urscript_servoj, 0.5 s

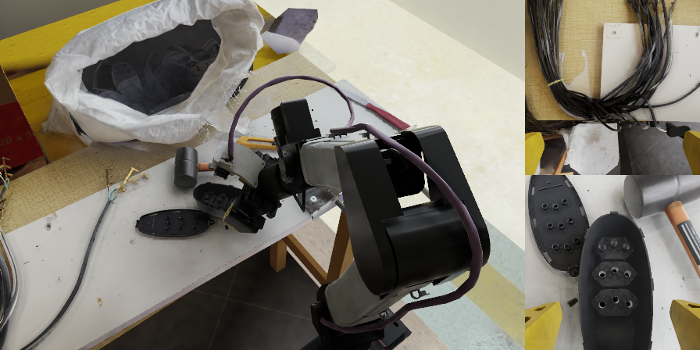R joints -21 77 32 -16 -33 -51, 294 -244 46, 57 37 -73, 60 -79 7, 75. L joints 13 78 98 -84 6 10, 276 274 293, 46 0 -89, 1 -100 0, 94. Camera -123 2 701, 51 -37 -78, -59 -81 0
servoj([-0.3587, 1.3491, 0.5585, -0.2719, -0.5801, -0.8828]) # right
rq_move(53) # right
servoj([0.2204, 1.3529, 1.7073, -1.4581, 0.0992, 0.1813]) # left
rq_move(0) # left

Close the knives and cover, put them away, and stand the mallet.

servoj([-0.3593, 1.4387, 0.5856, -0.2787, -0.5813, -0.8891]) # right
rq_move(54) # right
